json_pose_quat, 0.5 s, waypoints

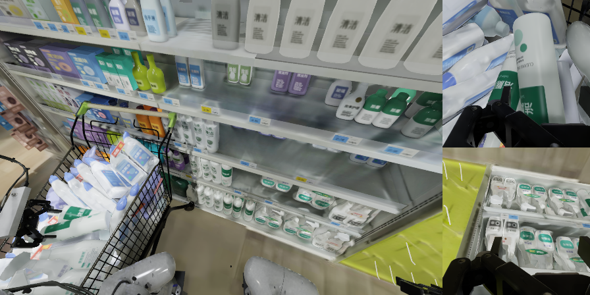R -5 -623 453, 43 -7 -90, 17 99 0, 89. L 136 546 478, 29 -33 -90, -95 -21 -23, 82. Camera -88 -55 1134, 68 3 -73, 3 -100 -1
{"right": {"position": [-0.005, -0.623, 0.453], "rotation": [0.221, 0.082, 0.972, -0.019], "gripper": 0.089}, "left": {"position": [0.136, 0.546, 0.478], "rotation": [0.034, 0.745, -0.627, 0.226], "gripper": 0.082}}

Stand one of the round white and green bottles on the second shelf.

{"right": {"position": [-0.017, -0.630, 0.454], "rotation": [0.209, 0.077, 0.975, -0.017]}, "left": {"position": [0.131, 0.558, 0.469], "rotation": [0.058, 0.781, -0.580, 0.226]}}
